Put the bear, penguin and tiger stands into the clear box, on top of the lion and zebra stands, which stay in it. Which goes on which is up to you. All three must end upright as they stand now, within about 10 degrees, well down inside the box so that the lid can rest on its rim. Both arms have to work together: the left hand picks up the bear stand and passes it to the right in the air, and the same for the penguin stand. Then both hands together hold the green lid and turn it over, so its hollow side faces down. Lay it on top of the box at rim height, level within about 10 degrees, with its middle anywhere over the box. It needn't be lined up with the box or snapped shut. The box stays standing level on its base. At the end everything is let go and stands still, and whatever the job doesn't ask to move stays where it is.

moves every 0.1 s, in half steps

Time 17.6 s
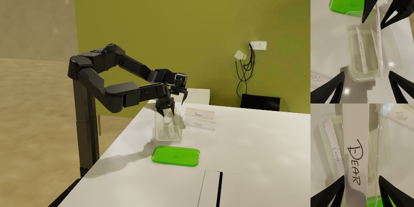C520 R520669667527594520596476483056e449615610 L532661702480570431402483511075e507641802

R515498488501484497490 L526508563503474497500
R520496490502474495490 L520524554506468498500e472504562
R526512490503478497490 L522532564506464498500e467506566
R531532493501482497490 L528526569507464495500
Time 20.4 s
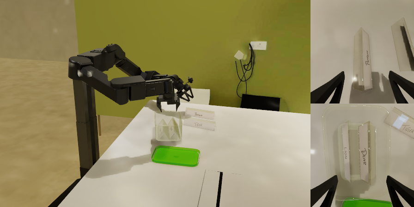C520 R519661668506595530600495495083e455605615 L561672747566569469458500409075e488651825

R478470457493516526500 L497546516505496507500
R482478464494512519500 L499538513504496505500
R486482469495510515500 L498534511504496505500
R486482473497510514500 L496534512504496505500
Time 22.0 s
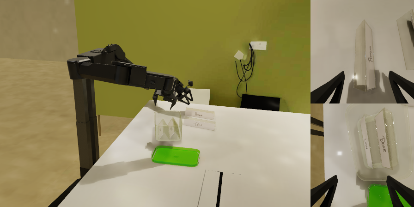C520 R511653661483594530596523482083e456584619 L561678749565570471460500408075e487653825

R502494495 L500510504
R501496497 L501504502
hold
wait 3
L498516501
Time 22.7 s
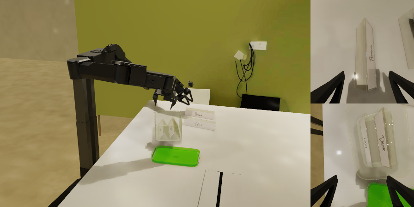C520 R511652660484594529596522482083e456583619 L561679749565570472460500408075e486654825

L500532500
L497560499
L497574497
Re503488507 L496574500501500504500
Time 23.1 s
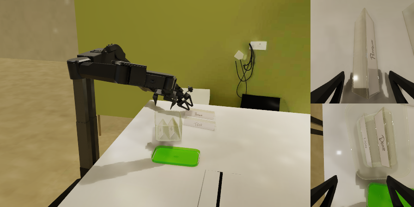C520 R511652660484594530596522482083e456583619 L561690749565570471459500409075e484657824

Re503488507 L497566503
L501546502
R501500504 L498538501
R501500504 L499524498
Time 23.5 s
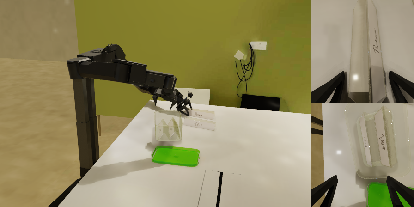C520 R511652660484594529596522482083e457582620 L561698749565570472460500409075e483660822

R501502504 L498518501
L498514501
L498514501
L496514501
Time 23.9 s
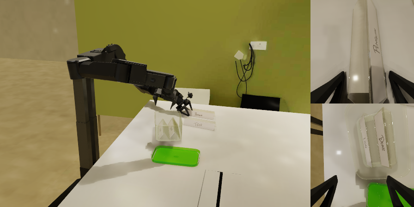C520 R511652660484594529596522482083e457582620 L561698749566570471459500409075e483660822

L496514501
L496514501
L496514501501500502460
L496512501501500502460
L496514508501498504460
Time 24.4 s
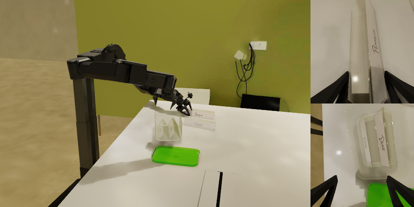C520 R511652660484594529596522482083e457582620 L562698748566569470459500409060e483660822

L496512506503498503460
L496512506503498503460
L496512506501500504460
L498490507
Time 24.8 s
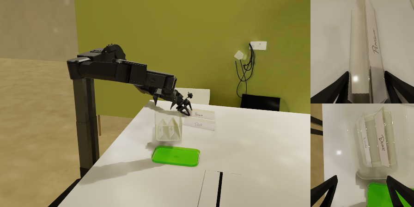C520 R511652660484594529596522482083e457582620 L562698748566569471459501409060e483660822

L500468513
L502438512
L508410510e509476518
L517388506498502488490e511472517
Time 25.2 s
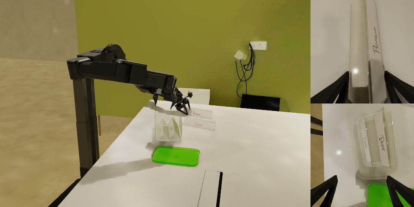C520 R511652660484594529596522482083e457582620 L558696751560576474460500408060e483658824

L514374486494512483490
L503368469494522485490
L503372469492520484490
L492388456492526484490
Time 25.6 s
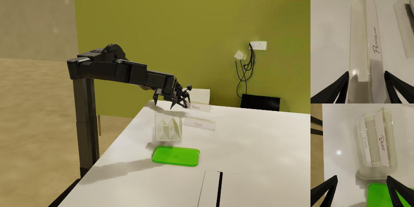C520 R511652660484594529596522482083e457582620 L556684747557575467450500413060e485654826

L476406447493534488490
L484418457494526485490
L481422456494528485490
L472426447496536489490
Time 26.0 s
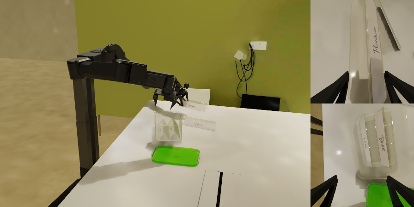C520 R511652660484594529596522482083e457582620 L550678738549575455433498425060e487652826

L483428459495526487490
L482432458493526488490e515488494
L467442446494536489490e515490490
L481442456491524488490
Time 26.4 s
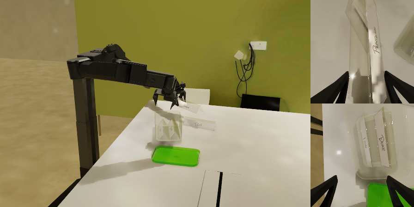C520 R511652660484594529596522482083e457582620 L544675731539575447421498439060e488651825

L480442448491524488490
L463448430492536490490
L474452441492528490490
L478454446492526490490
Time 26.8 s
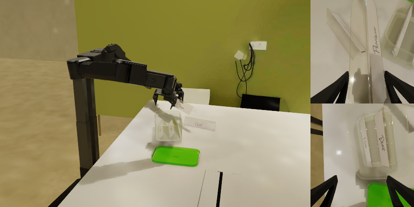C520 R511652660484594529596522482083e457582620 L537674722529574439411498455060e491651822

L469458441495534491490
L482458451493524492490
L480458448491524493490
L471462445493534492490
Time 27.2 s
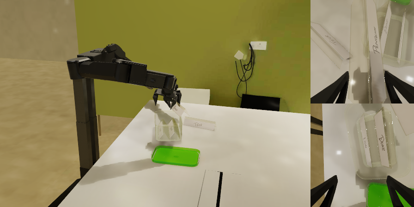C520 R511652660484594529596522482083e457582620 L530674714516574435404498473060e494651818

L482460451493524492490
L480458448493524492490
L472462447493532494490
L482460451493524494490
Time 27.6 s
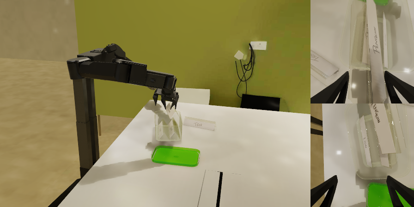C520 R511652660484594529596522482083e457582620 L524673705504573432400497492060e498650812

R501508504 L486460456493520492490
R502516506 L484462463493522492490e519494470
R502518506 L485462459493522494490e519494465
R500522506 L487458460492518495490
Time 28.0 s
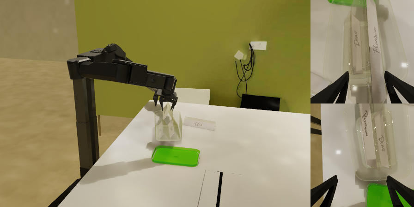C520 R511654661484595528596521482083e457583620 L519673699494573432400497506060e500651806

R500514506 L500460477493508492490
R501514508 L499462481493508494490
R503516507 L496464478493512494490
R499520509 L495462474493512494490
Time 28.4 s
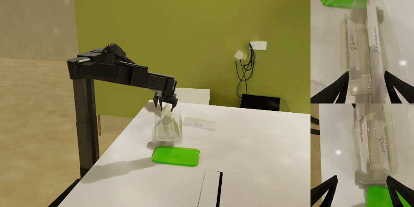C520 R511657661484595529596521482083e458585620 L517673697490573432401497511060e501651803

R501520508 L497460475493510492490
R501516508 L496462478491510493490
R503518507 L496462478493510494490
R500516506 L499462479493508494490
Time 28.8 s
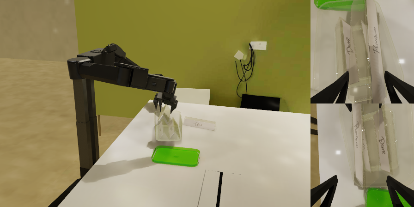C520 R512660662484595528596522482083e459586621 L516673695487573433401497516060e502651801

R502510506 L502458482491506493490
R501504504 L505462490493504492490
L505462492493502492490
L505462492493504492490
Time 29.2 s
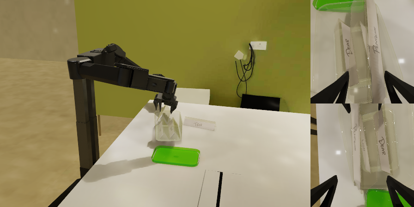C520 R512660663484594529596522482083e459587621 L515673694486572432401497517060e503650800

L504462492493504494490
L504470494495502493490
L499482496
L497488497
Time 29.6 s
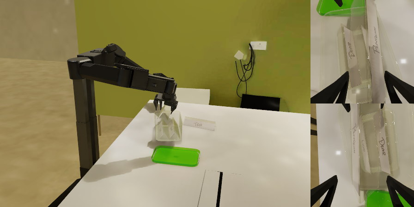C520 R512660663484594529596522482083e459587621 L516670693487572432402499518060e503649800

L499490498
L500494500
L500496500
hold
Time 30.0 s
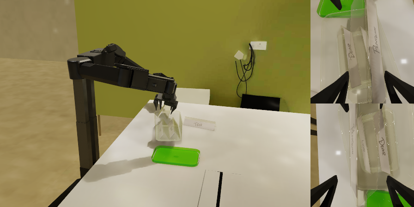C520 R512660663484594529596522482083e459588621 L516669693487571431402500518060e504649800

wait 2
R500512504
R499522509
R497526514498500501500
R498516511
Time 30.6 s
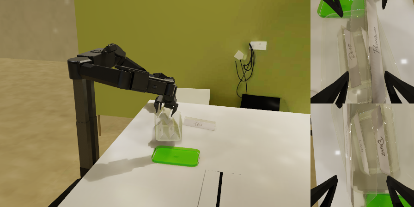C520 R512665663485595527596521480083e460590621 L516669693487571431402500518060e504649800

R496508512
R496510512
R494514513
R493514515
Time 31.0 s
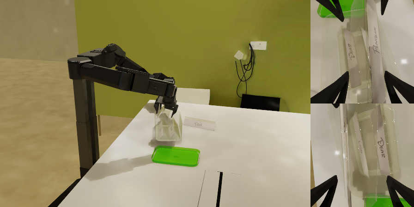C520 R513667664485595527596521480083e460591621 L516669693487571431402500518060e504649800

R495512515498496501500
R494508513
R493504511501496502486
R494502507501496502486
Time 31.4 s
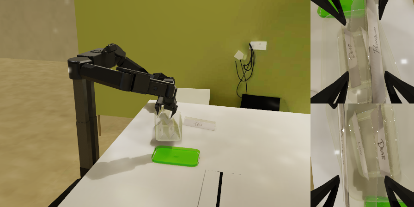C520 R513668665485595526596521480072e461592622 L516669693487571431402500518060e504649800

R496500506501498502494
R496500506
R493500505
R497500503
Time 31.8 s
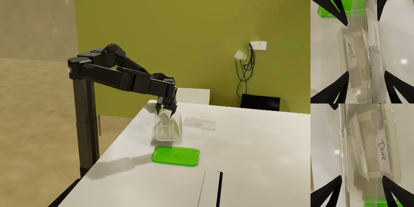C520 R513668666485595526596521481068e461592622 L516669693487571431402500518060e504649800

R497500503502498499476
R496500501500500500476
R499502498500502500488
R499500498500500500488
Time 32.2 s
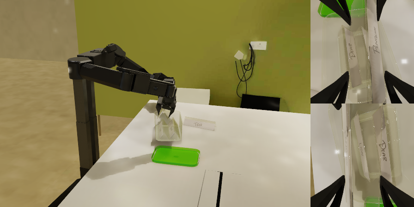C520 R512668666484595526596521482057e461592622 L516669693488572431402500518060e504649800

R499500498500500500488
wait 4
L500500500500500500522
L500500500500500500522
L500500500501500502520
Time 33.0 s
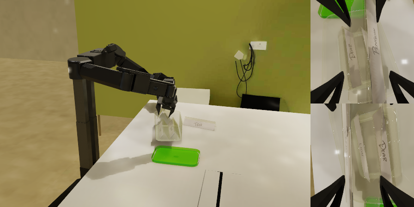C520 R512668666484595527596521482057e461592622 L516668693488571431402501518079e504649800

hold
hold
L501504502
L501504502
L505494519
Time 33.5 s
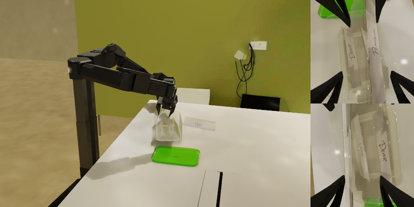C520 R512668666484595527596521482057e461592622 L516668693487571431402500519081e504648801

L510486537
L531480555504486500500
L552476564508476504500
L532482541503486503500
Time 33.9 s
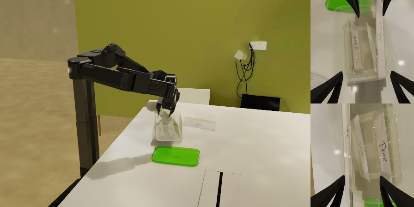C520 R512668666484595527596521482057e461592622 L521665702490572432401496510081e503646806

L532494516505482502500
L537504503510472509500
R504500499501492497490 L542504499511468511500
R505498496500484496490 L550502496508466510500
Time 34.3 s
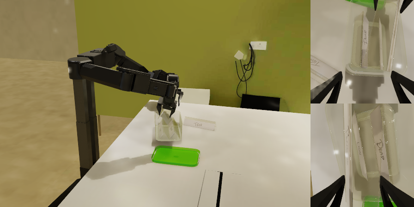C520 R514668664486596526597519482057e461593622 L526666703496577436401488492083e503646806

R504512499502474495490 L561502498510464509491
R500528511502464495490 L573502507512460508491
R486558525503474501490 L587504515511458507494
R470582533505482507490 L594504518511458507500e521468492
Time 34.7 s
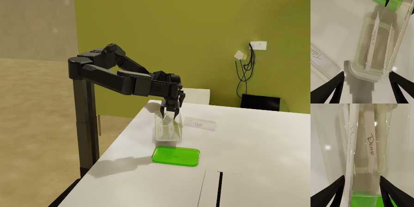C520 R519672660492597523599511490058e462598622 L531668701501582442405482473076e505646801

R461578532506484511490 L585498515508464504500e522462496
R458576535506484511490 L590490518508462504500
R453594535502482512490 L594492518509456507500
R443604536502482516490 L602494515509452507500
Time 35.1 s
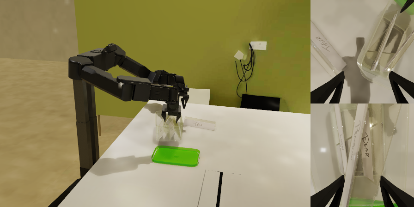C520 R523676660498597526599505488060e462604621 L538670701504587450414478455076e508643798

R433614538500480522490 L609492513508450505500
R420612543498478524490 L591492515504462500500e523458487
R411610546497476527490 L575490517500476496500e520456503
R404610551500472530490 L562490524501482491500
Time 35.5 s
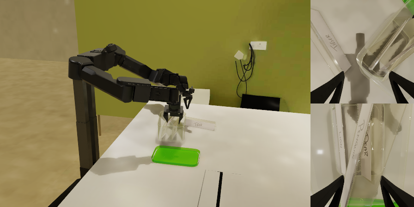C520 R525676658502597526599502485061e462606621 L542670700506589455420477445076e510639794

R404610551500472530490 L560490524499480492500
R404608551500472530490 L560490524497482493500
R404608551498472529490 L560490524497482493500e509468514
R404610551498472529490 L560490524500482494500e511464513
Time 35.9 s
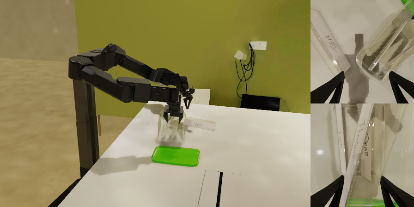C520 R525676658502597526599502485061e462606621 L543671700506588454420476444076e511637795

R404608551499472530490e515546522 L560488524503482490500
R404608551499472530490e515544522 L560490524499482492500
R403608549496472529490 L558490523497482493500
R404608551498472529490 L558490525497482493500
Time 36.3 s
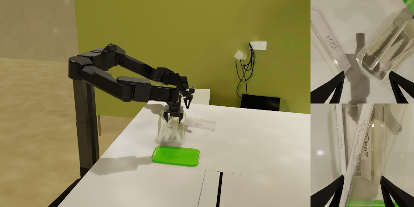C520 R525676658502596527599502485061e462605622 L543671700506589455420477444076e512635795

R404608551498472529490 L558490525500482494500e507472512
R404608551496472529490 L558490525500482494500e509468512
R500500500500500500490 L500500500500500500500
L500500500500500500500
